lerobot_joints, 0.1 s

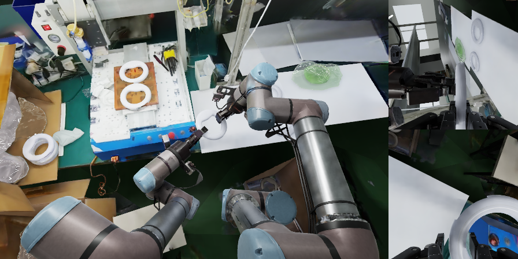R joints 55 -110 123 -103 -72 -38, 400 -321 229, 18 25 -95, -8 97 24, 38. L joints 30 -64 126 -229 -104 -74, 384 -216 248, 27 -94 -21, 14 26 -96, 13. Camera 93 -1 1033, 36 -22 -91, -51 -86 0
{"right_j1.pos": 55.0, "right_j2.pos": -109.7, "right_j3.pos": 122.9, "right_j4.pos": -102.7, "right_j5.pos": -72.3, "right_j6.pos": -37.7, "right_grip.pos": 44, "left_j1.pos": 30.2, "left_j2.pos": -64.3, "left_j3.pos": 126.2, "left_j4.pos": -228.8, "left_j5.pos": -104.0, "left_j6.pos": -74.0, "left_grip.pos": 15}

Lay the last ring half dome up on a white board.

{"right_j1.pos": 55.1, "right_j2.pos": -109.6, "right_j3.pos": 123.1, "right_j4.pos": -103.0, "right_j5.pos": -72.2, "right_j6.pos": -37.5, "right_grip.pos": 0, "left_j1.pos": 30.2, "left_j2.pos": -64.3, "left_j3.pos": 126.2, "left_j4.pos": -228.7, "left_j5.pos": -104.0, "left_j6.pos": -74.0, "left_grip.pos": 0}
